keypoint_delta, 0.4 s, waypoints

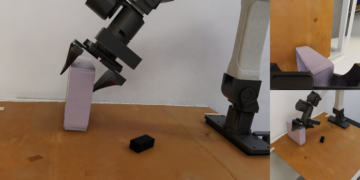R -113 156 574, -51 84 -19, -82 -54 -20, 74. Camera 257, 4 27 96, 99 -14 0

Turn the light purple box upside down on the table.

R560496523461490503479467500
